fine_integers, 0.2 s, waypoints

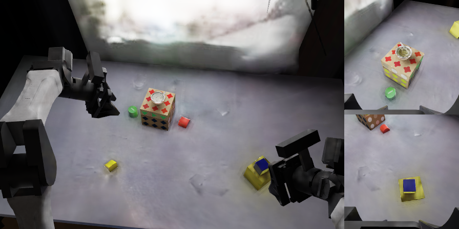R 319 -222 125, 50 40 -77, 60 -80 -2, 55. L 493 256 112, 36 -76 -54, -90 -45 2, 53. Camera -4 2 834, 57 9 -82, 17 -99 1
31907,-22202,12485,-26123,-8715,-9393,5458,49301,25624,11171,20271,-12381,10899,5345

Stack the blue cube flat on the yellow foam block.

31786,-21970,12815,-25859,-8928,-9734,5408,49300,25622,11178,20277,-12394,10906,5358
